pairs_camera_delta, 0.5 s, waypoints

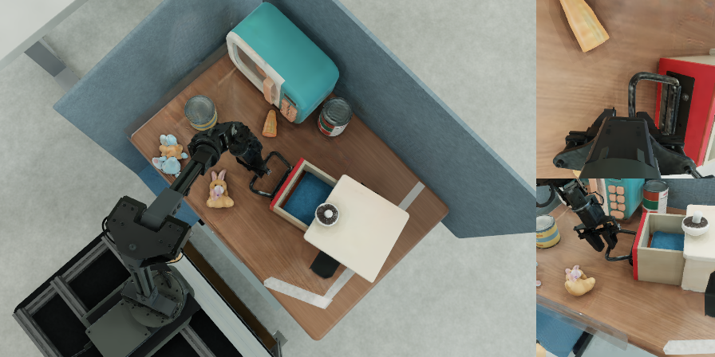R -25 -22 921, 28 37 88, 77 46 -44, 25. Camera 947, 0 -17 -99

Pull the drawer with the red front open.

position x=-1 y=-8 z=-25 rotation rx=+0.6 ry=-0.2 rz=-0.9 grip=+2
